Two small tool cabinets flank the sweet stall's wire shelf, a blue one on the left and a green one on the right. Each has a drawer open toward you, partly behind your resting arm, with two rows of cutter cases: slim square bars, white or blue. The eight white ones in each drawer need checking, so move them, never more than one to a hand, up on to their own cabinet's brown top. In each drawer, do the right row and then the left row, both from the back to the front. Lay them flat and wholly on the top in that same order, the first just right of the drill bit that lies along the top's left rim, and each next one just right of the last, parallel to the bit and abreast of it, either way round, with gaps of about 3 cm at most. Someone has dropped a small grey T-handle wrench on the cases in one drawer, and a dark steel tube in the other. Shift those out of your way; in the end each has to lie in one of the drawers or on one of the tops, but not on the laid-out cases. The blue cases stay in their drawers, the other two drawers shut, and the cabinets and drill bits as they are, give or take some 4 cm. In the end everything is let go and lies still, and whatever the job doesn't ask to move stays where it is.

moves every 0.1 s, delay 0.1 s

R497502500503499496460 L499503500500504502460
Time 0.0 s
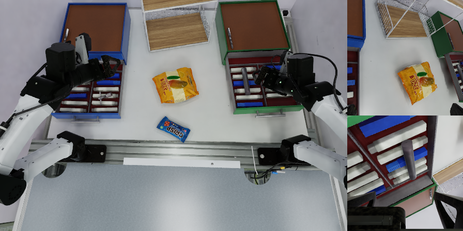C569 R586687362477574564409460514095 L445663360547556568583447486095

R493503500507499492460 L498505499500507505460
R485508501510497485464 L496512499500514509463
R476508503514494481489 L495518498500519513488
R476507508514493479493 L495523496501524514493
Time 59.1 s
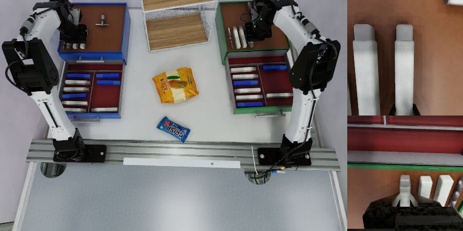C569 R583697416498595530400501491015 L400697411502595530600498499015

L500498501
L500498500
L501498499
L501498499
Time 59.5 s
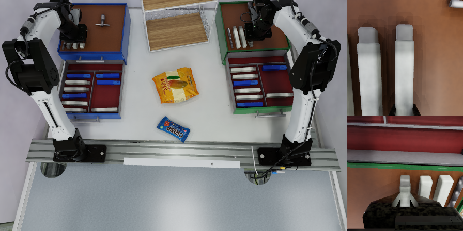C569 R583697416498595530400501491015 L399697411500595531600500499015

L501498499
hold
L501498499
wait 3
R500499499500501500514 L500498499500500500514
R501499499500501500508 L500498499500500500507
R501499499500501500506 L500499499500500500506
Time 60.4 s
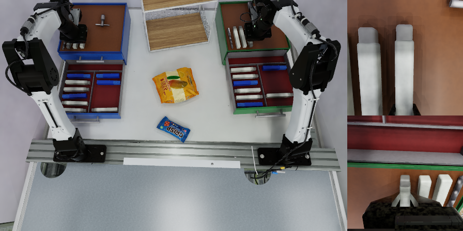C569 R582697416497595530400500491020 L399698411500595531600500499020

R503497501 L500497501
R502497501 L500497501
R502497501 L500497501
R502497501 L500497501
R502490501 L500489501
R502482500 L500482500
R502467500 L500466500
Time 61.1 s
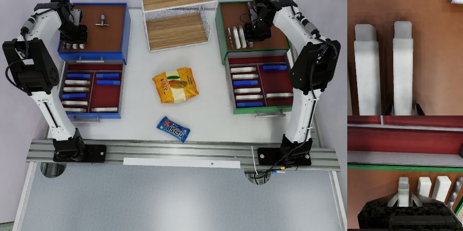C569 R582698415496596529400499490022 L400698410500595530600500499022

R501452501 L500452501
R502455498501506500500 L501455497501505499500
R504471491499512500500 L502468489499510499500
R509496477495519499500 L504487474496518499500
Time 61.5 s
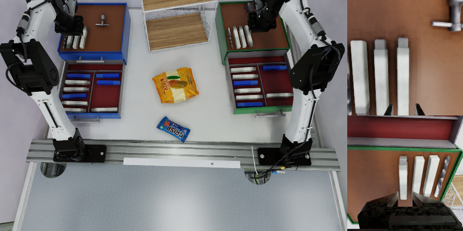C569 R581684417495594534400498492022 L400686412500594534600501497022

R513502470495525499500 L508496466496524498500
R515500464497528499500 L510499458497527498500
R515493463501530500500 L511499453498528497500
R509491476504523500500 L508498466500521498500
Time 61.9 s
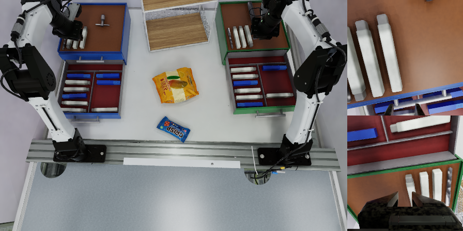C569 R586686407502596526401498514022 L402684402506595529597500477022

R509492478505523500500 L509499468500522497500
R510495478504524499500 L510501467500523497500
R509501481502520499500 L508505471499519497500
R510500477502522499500 L510503467499521497500
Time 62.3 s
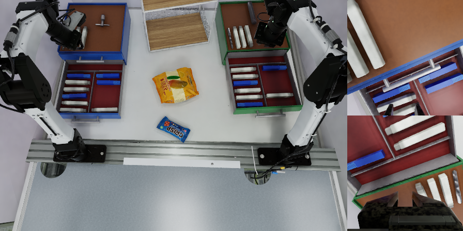C569 R589684399506596527405497532022 L404683393512595527592500460022

R512498475503524499500 L511501465499522496500
R510500478502520498500 L510503469498519496500
R511498475503521498500 L510503464498520496500
R513498473503523498500 L511503461498522496500
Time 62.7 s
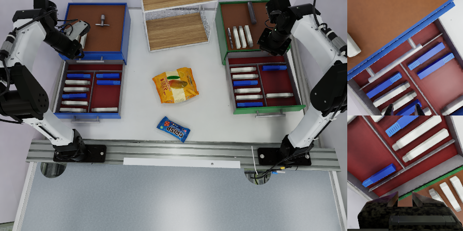C569 R592684389511596525415496553022 L407682382518595524581500442022

R511502476501519498500 L510505466497518496500
R513500474501522498500 L511506463497520496500
R513500472501523498500 L513508461497522496500
R512503473499520497500 L511511465495519496500
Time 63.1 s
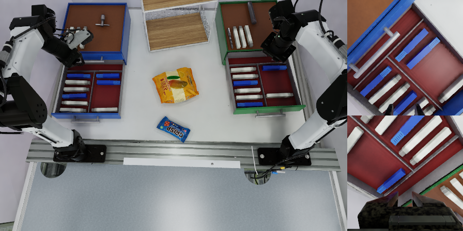C569 R595683382514596525427493568022 L409682372522595521569500428022

R513503471499520497500 L512516464496519496500
R513503471500521497500 L513521465496520496500
R514507470498520496500 L513525465496519496500
R514511470498520496500 L513527468497520496500
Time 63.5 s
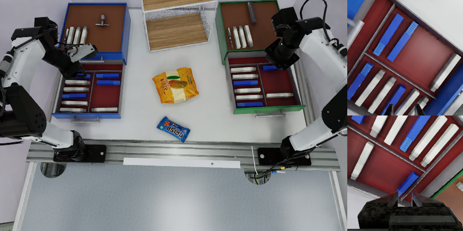C569 R598683373517596523441492580022 L411687361525596513556497417022

R513515472499520496500 L513529472499519496500
R514521470498520496500 L514534470499520496500
R510516480499515496500 L513525479499515496500
R510519484501515497500 L512525481499516496500
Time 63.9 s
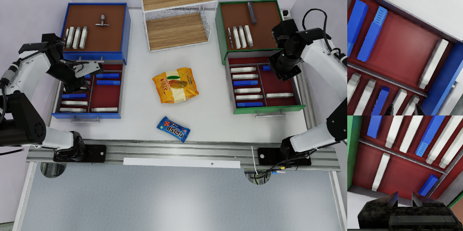C569 R602688363521596517457494590022 L413695351527596506541494409022

R510523485502516497500 L511525483500516495500
R511528481501517496500 L512530477498517495500
R510522486501514496500 L511525479498514495500
R509518492502514496500 L511521485499514496500
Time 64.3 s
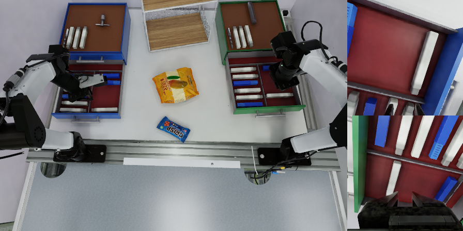C569 R604694357523596513470494595022 L415703345528596502528494404022

R507516495502513496500 L509518489499513496500
R507516495501513496500 L509518490498512496500
R507515495501511496500 L507516490497511496500
R507513496500510496500 L507515490497509496500
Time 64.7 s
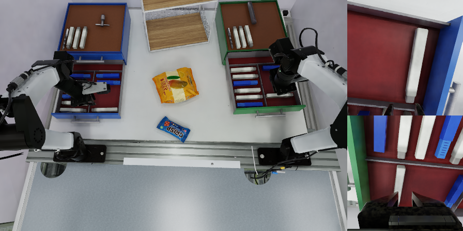C569 R604699355524596512482492598022 L416707343528596500517495401022

R507512495499508496500 L507515489496508496500
R507508497499506496500 L506514489495506496500
R507510496499506495500 L506514490494506496500
R507511496498506495500 L506514491494506497500
